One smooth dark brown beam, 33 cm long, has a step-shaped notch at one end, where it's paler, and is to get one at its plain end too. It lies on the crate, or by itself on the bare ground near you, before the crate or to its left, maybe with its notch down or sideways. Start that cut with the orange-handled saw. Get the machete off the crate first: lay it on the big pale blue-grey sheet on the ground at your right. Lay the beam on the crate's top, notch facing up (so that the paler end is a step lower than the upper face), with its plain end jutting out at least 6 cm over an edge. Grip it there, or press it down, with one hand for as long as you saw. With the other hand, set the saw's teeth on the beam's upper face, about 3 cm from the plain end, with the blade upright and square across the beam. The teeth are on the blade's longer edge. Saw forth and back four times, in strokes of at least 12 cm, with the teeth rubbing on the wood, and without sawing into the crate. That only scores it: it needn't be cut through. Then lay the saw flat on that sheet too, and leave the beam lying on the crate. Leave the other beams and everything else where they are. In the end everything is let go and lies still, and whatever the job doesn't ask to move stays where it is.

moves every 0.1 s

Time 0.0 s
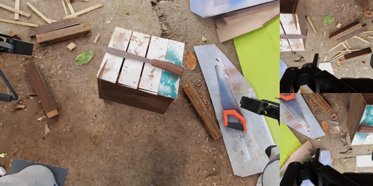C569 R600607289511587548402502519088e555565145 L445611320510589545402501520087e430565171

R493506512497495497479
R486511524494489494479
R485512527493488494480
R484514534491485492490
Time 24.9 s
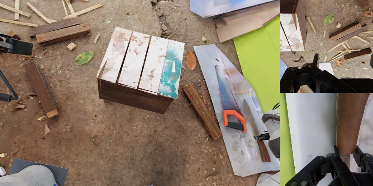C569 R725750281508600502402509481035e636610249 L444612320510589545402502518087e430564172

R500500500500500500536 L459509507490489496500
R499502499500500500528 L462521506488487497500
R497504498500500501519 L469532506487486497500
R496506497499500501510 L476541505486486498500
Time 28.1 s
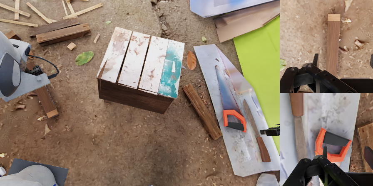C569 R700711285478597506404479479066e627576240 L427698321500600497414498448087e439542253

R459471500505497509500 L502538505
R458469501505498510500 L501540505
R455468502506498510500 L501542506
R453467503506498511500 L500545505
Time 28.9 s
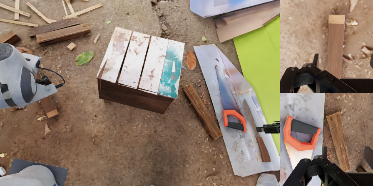C569 R682698286462592508409465476066e621566236 L428719320500600496414498449087e437554277

R472480502505499506500 L499523505
R475482502505499505500 L499520504
R477484503505499505500 L500516504
R479485502505499505500 L500513504
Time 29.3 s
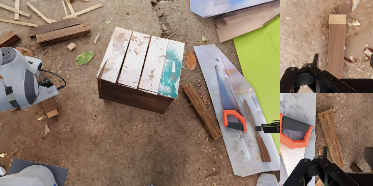C569 R677695286459591508411462475066e619564235 L428725321500600496414498449087e436558283

R481486502505499504500 L499511504
R482486503505500504500 L499511504
R482486503505500504500 L499511503
R484488503505500504500 L499508503
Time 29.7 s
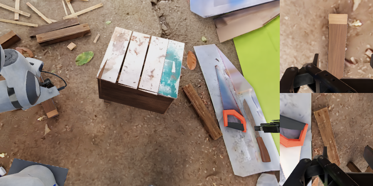C569 R675693286457590509412460475066e618563234 L428728321500600496414498449087e435560286

R486489502505500503500 L500505503
R488491502505500502500 L500503503
R489492502505499502500 L500501503
R490492503505499502500 L500500503
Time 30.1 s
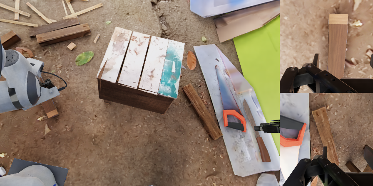C569 R674692286456589509412459475066e618562234 L428729321500600496414498449087e435562287

R490492503505499502500 L500500502
R492493502504500501500
R494495500
R497497500
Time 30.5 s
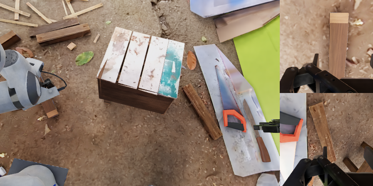C569 R672690287455588513413459473066e617561233 L428729322500600497414499450087e435562287

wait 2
R502502500
R502503500
R502502500
R503502501
R503502501
R503502501
R502502501
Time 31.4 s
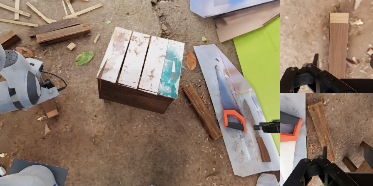C569 R671690287455588513413459473066e616560233 L428729322500600497414499450087e434562287

R502502500
R501502500
R501502500
R501502500
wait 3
